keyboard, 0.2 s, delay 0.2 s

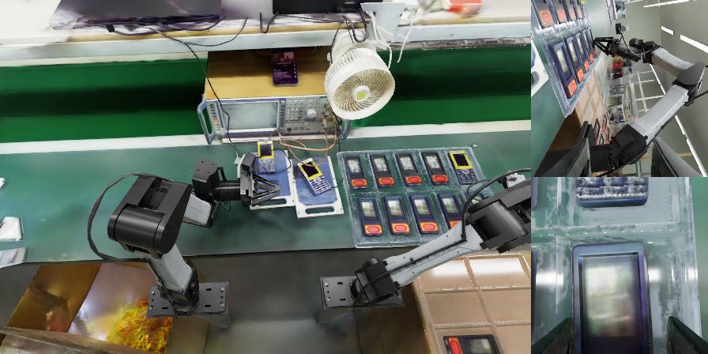R 648 805 372, -7 86 51, 100 6 3, 58. L 11 689 371, 100 4 3, 4 -99 -16, 39. Camera 842, -2 86 51, 100 2 0

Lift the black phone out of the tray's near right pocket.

R> f5 s8 i1 l1 x1
